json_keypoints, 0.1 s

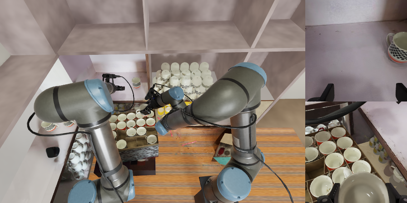R 514 54 91, 29 64 -71, 91 -41 0, 68. L 699 245 114, 71 -12 -69, -16 -99 0, 88. Camera -124 11 942, 63 -2 -78, -7 -100 -3
{"right": {"points": [479.0, -22.7, 176.4, 473.8, 72.4, 91.3, 553.6, 36.2, 91.1]}, "left": {"points": [613.1, 259.0, 197.4, 689.8, 191.6, 114.5, 707.4, 297.8, 114.4]}}

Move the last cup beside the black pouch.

{"right": {"points": [480.3, -29.9, 177.2, 479.3, 58.4, 92.2, 527.1, 44.8, 92.1]}, "left": {"points": [649.3, 224.4, 195.8, 707.5, 142.0, 111.5, 749.1, 241.1, 111.8]}}
